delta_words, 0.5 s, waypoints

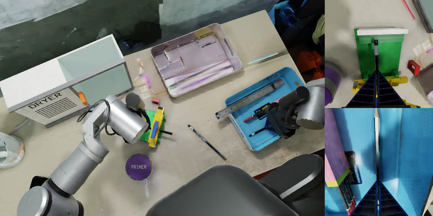R 384 966 175, -1 100 0, 44 1 -90, 5. L -80 919 171, 3 99 13, 24 -14 96, 5. Camera 982, 0 97 25, 100 0 0

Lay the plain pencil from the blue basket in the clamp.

R right 0 tipaway 0 close 5 L left 5 down 4 near 8 cw 1 close 5
